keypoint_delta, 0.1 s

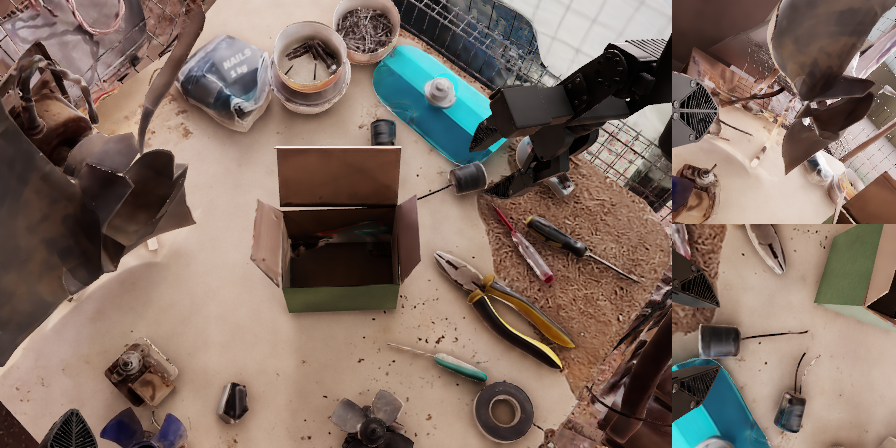R 192 767 380, -40 91 1, -28 -13 95, 54. L -256 665 50, -20 26 94, 72 69 -4, 0. Camera 831, 0 93 36, 100 0 0

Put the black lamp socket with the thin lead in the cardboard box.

R486525509505499484501505493 L500500500500500500500500500
